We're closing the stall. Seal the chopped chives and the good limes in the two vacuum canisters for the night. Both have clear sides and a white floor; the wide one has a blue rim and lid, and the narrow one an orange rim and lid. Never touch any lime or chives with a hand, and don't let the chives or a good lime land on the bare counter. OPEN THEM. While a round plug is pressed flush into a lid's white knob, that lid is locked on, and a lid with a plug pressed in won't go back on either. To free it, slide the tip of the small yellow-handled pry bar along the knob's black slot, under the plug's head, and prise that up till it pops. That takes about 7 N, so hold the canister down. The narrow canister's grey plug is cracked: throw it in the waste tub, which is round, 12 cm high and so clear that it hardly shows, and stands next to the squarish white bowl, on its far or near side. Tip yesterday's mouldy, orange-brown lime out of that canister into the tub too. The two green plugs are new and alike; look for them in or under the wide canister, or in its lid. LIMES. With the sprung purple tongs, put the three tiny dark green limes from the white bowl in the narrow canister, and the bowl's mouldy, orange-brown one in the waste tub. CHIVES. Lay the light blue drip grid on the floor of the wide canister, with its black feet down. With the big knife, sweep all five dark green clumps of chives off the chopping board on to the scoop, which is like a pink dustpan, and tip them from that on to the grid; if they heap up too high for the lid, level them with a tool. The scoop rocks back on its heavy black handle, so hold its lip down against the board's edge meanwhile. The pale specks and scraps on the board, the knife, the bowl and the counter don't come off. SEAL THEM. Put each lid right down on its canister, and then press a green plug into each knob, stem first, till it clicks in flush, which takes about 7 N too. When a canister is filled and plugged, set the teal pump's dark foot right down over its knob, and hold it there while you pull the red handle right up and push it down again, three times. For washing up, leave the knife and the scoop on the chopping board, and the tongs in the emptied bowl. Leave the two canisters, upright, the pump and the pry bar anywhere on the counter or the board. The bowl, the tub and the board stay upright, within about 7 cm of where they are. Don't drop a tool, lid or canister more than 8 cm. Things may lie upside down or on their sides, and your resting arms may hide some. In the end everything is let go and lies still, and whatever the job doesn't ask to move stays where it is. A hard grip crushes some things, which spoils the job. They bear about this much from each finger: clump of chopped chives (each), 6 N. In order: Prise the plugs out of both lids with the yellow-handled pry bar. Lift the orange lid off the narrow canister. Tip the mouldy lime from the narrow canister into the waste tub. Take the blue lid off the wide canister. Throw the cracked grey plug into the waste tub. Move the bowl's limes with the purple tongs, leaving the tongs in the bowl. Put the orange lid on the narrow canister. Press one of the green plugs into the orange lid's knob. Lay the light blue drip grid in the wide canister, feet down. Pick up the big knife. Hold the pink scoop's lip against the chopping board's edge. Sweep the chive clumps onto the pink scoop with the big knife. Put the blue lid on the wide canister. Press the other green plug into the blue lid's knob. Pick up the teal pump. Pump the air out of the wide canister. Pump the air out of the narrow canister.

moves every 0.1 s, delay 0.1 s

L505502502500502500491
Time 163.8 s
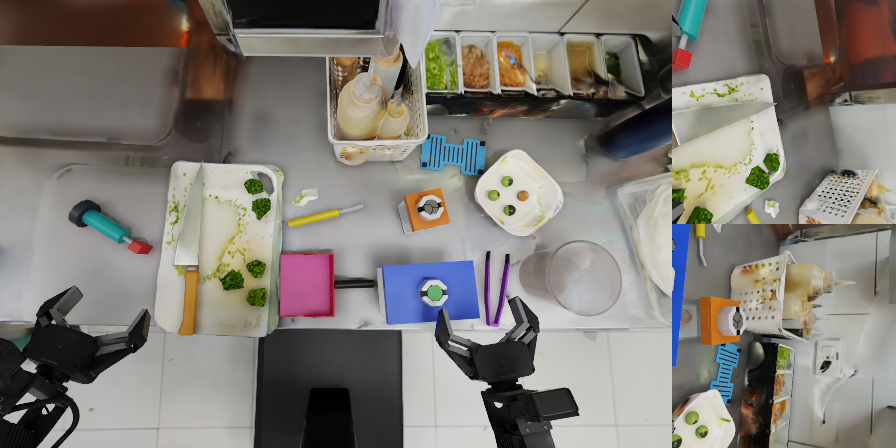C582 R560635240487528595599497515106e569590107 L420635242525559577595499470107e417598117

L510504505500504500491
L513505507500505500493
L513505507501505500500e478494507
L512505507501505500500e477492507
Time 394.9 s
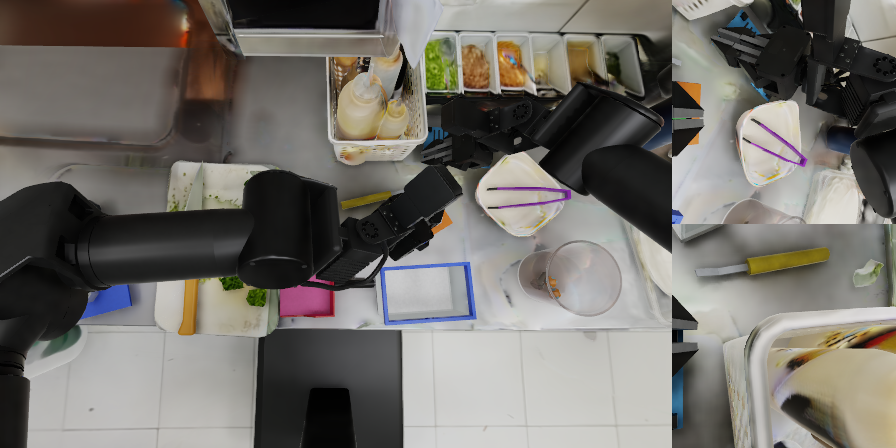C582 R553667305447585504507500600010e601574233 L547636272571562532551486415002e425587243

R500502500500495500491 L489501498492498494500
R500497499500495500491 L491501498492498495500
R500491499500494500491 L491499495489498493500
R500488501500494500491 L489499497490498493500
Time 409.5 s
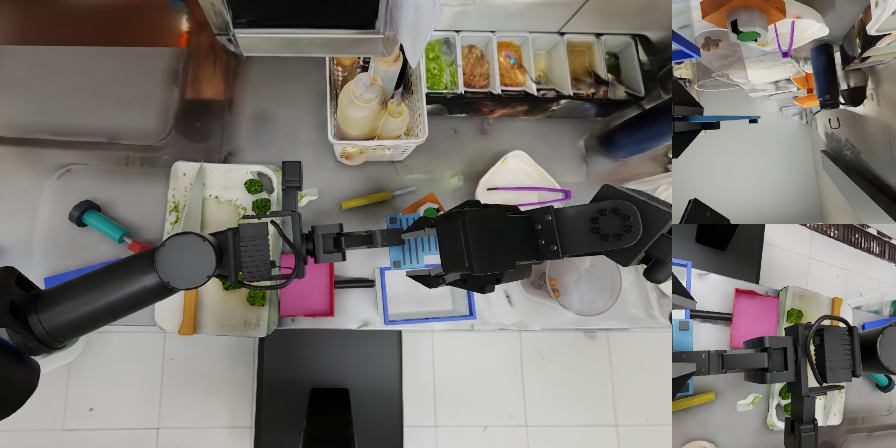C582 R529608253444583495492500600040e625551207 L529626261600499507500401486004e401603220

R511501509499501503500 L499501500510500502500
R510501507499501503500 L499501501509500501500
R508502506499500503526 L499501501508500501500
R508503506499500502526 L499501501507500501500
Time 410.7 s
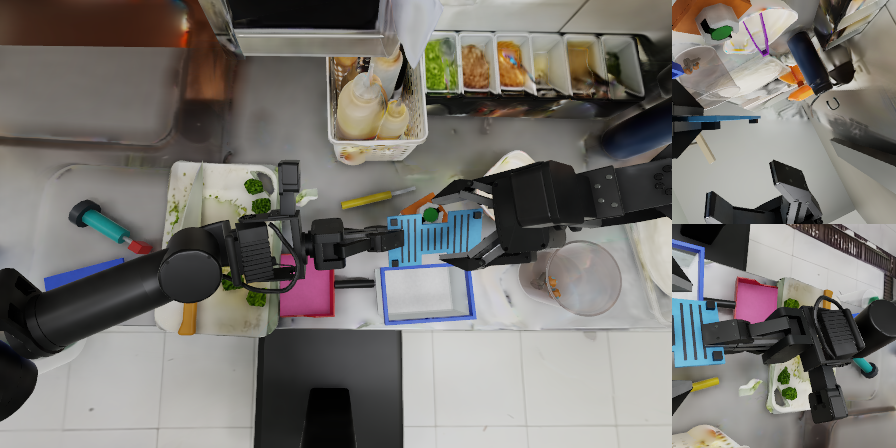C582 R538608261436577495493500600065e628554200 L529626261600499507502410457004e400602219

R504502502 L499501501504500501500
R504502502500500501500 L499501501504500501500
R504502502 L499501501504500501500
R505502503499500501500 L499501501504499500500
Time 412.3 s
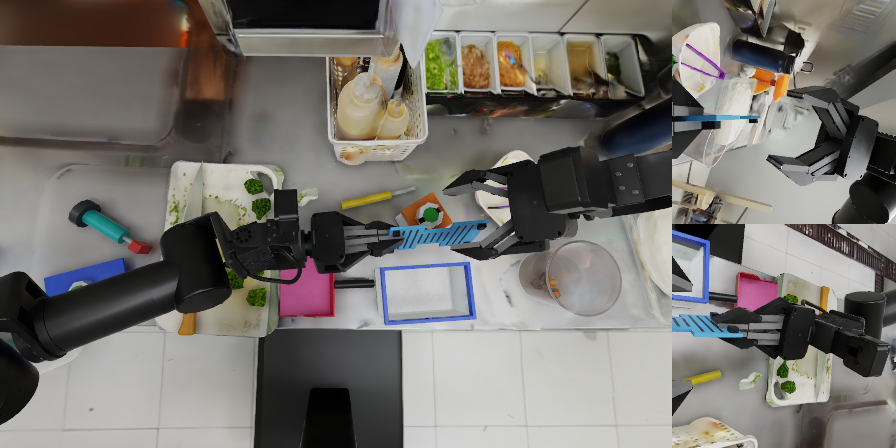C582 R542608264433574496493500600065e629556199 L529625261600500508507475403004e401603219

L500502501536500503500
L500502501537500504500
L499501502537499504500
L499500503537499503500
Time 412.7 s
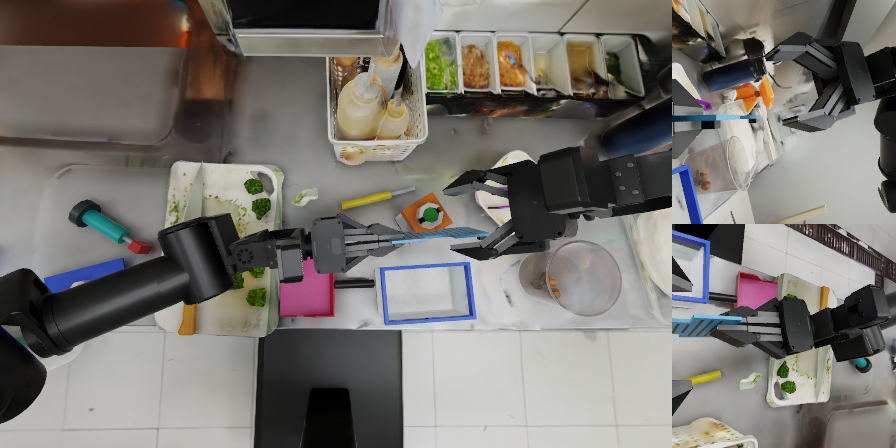C582 R542608264433574496493500600065e629556199 L529626260600499508507531405004e402604220

L499500503537499503500
L500499503537499504500
L499498503537500504500
L499497503537500503500
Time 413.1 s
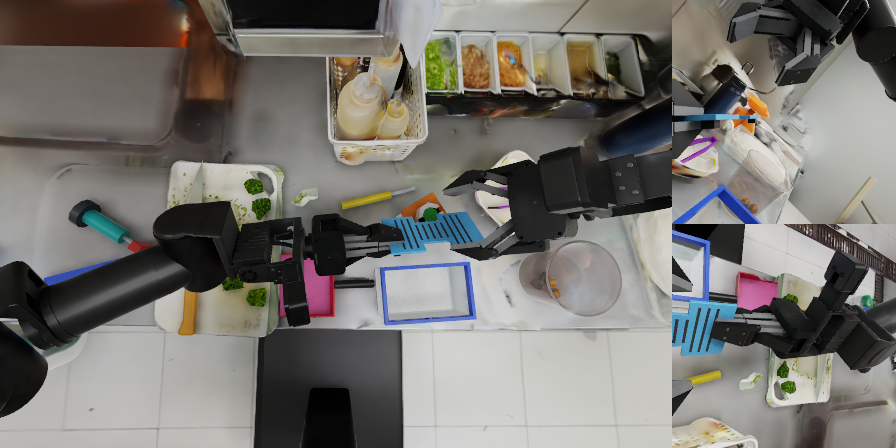C582 R542608264433574496493500600065e629556199 L529626260600500508505577437004e403603222

L499497504537499503500
L499497503537499503500
L499496502538500503500
L499497502521500502500
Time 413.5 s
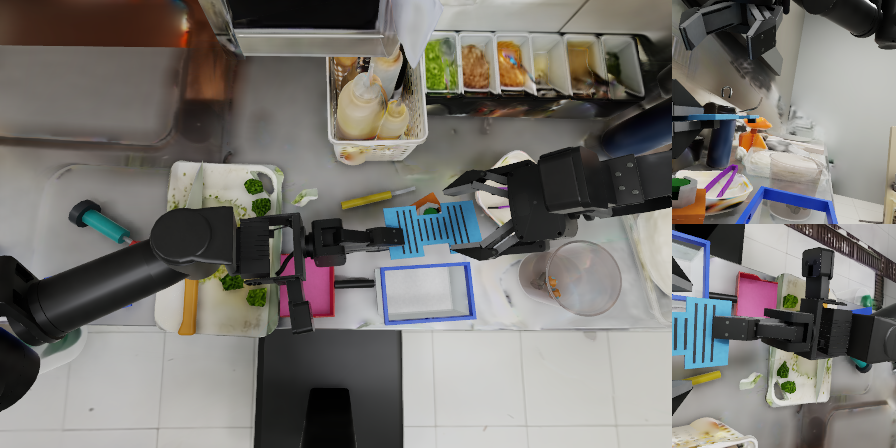C582 R542608264433574496493500600065e629556199 L529626260600499508502599488004e402601223

L499498501504500500500e499502497
Le500503497
hold
hold
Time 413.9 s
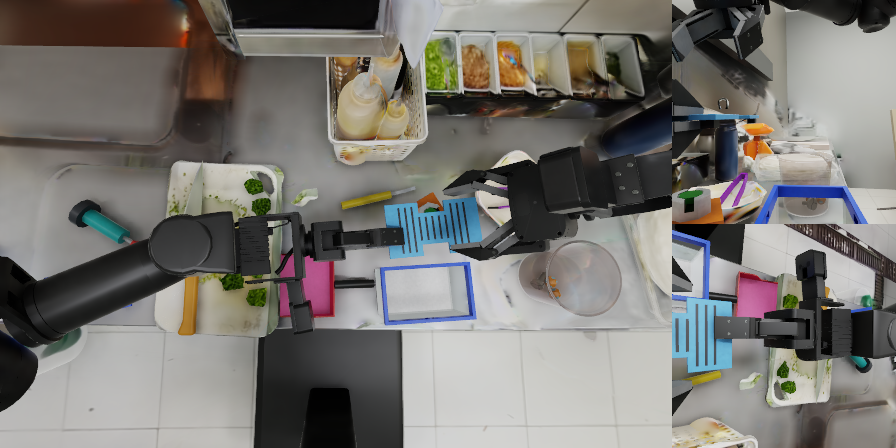C582 R542608264433574496493500600065e629556199 L529626260600498508502600499004e402601223

hold
R499513500
R499524499499499500500
R499520498
R499516499
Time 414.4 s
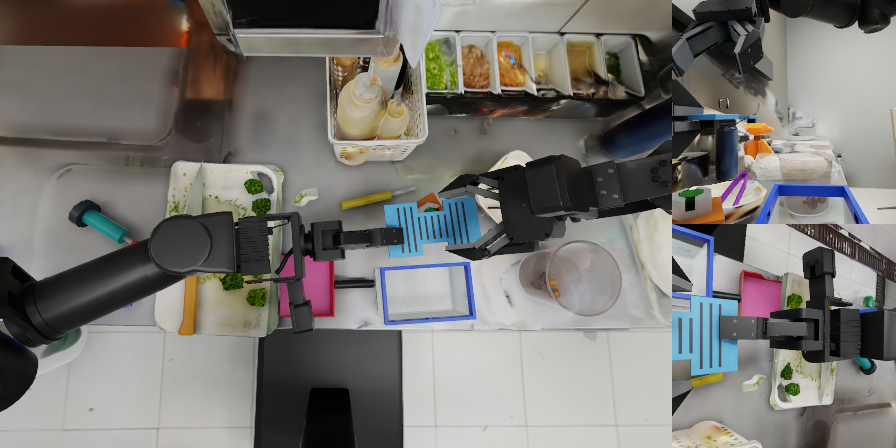C582 R542614264433574495492500600065e629557199 L529626260600499508501600499004e402601222

R499517500
R499518498
R499513499
R498510499
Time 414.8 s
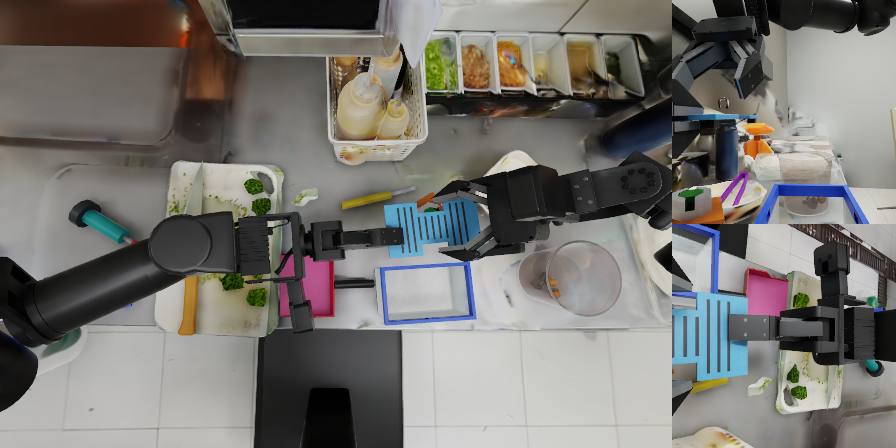C582 R541620264433574494492500600065e628558200 L529626260600499508501600499004e402601222

R498509500
R499508500
R499508500
R498508500
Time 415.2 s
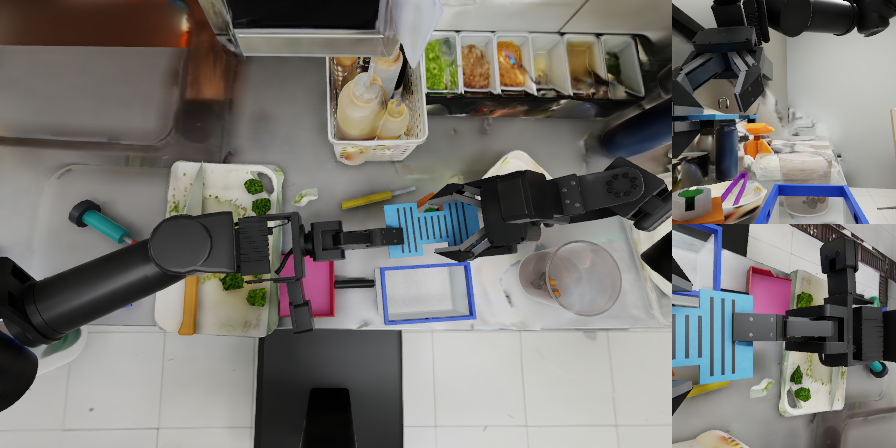C582 R541624264433574494492501600065e628559201 L529626260600499508501600499004e402601222

R498508499
R499505500
R499502500500500499470
R499500500500500499470
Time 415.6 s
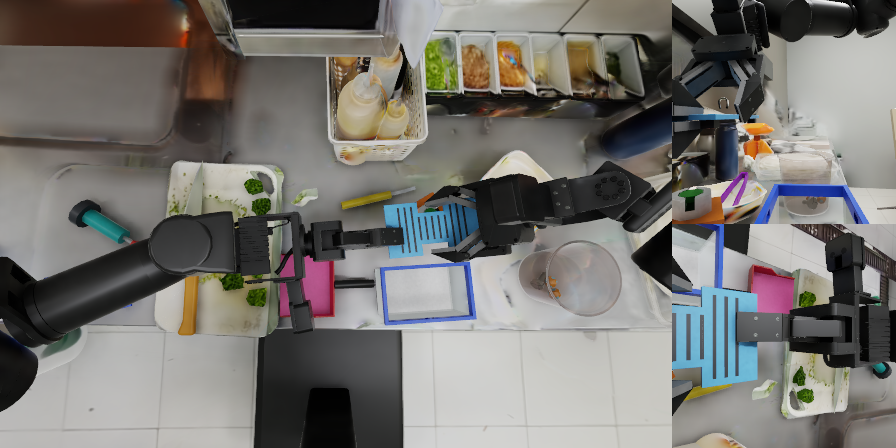C582 R541626263433574494492501600060e628560202 L529626260600499508501600499004e402601222

R499499500500500500480
R499499500500499500489
R499499500500499500489
R499499500501500500489
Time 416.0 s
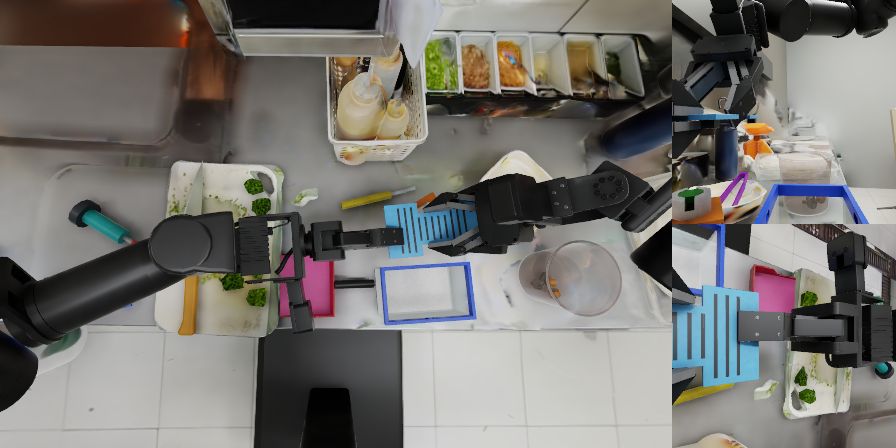C582 R541627263433574494492501600047e628560202 L529626260600499507501600499004e402601222

hold
hold
hold
hold
L500500501500500500521
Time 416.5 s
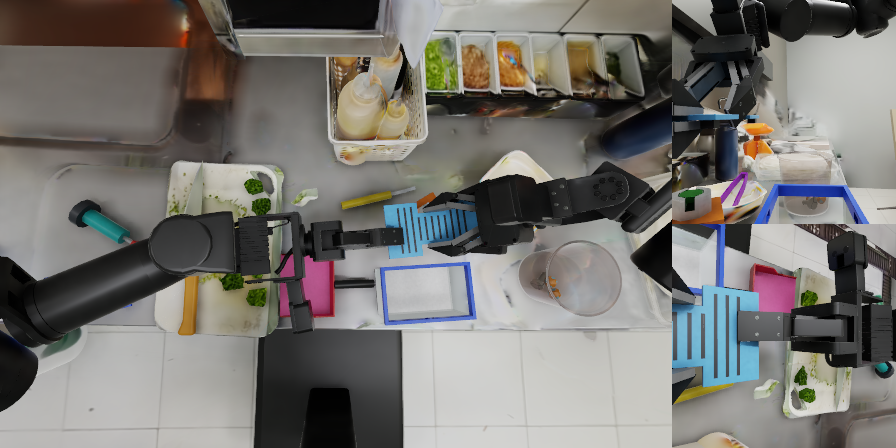C582 R541626263433574495492500600047e628560202 L529626260600498508502600499004e402601222

L500500501500500500521
L500500500500500500515
hold
hold
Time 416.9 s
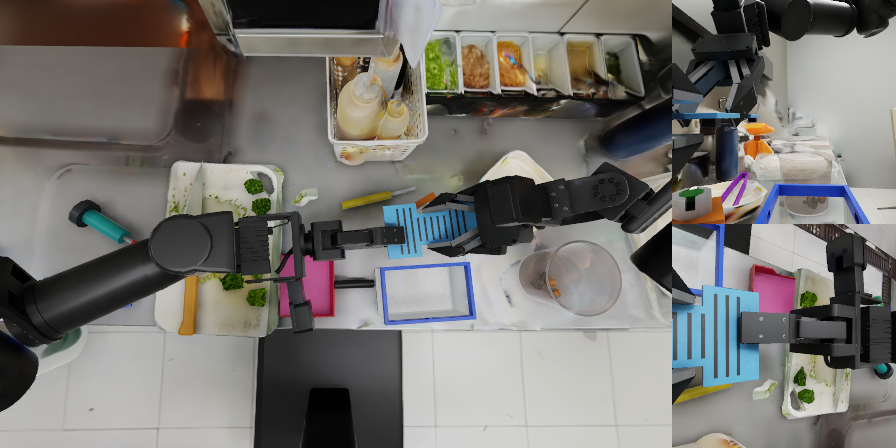C582 R541626263433574494492500600047e628560202 L529626260600499508502600499024e402601222

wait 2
L494500499
L488500499
L484501499
L490500500
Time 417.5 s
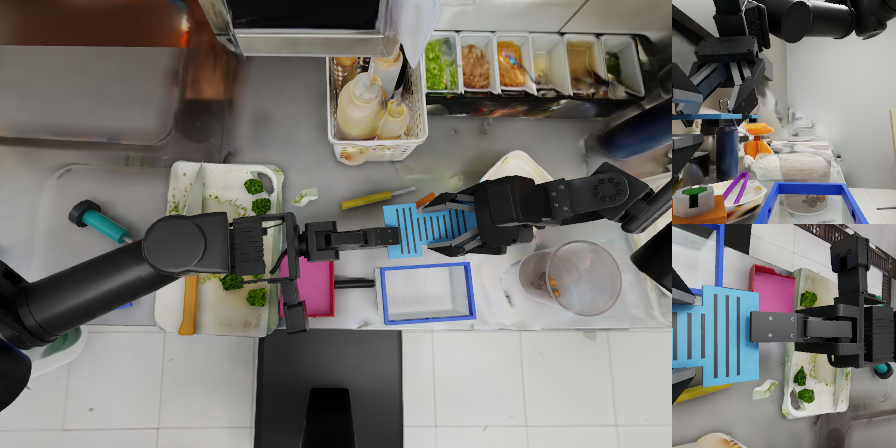C582 R541626263433574495492500600047e628560202 L526626260600498507502600499025e400600222

L490500500
L487500498
L484501499
L490500499
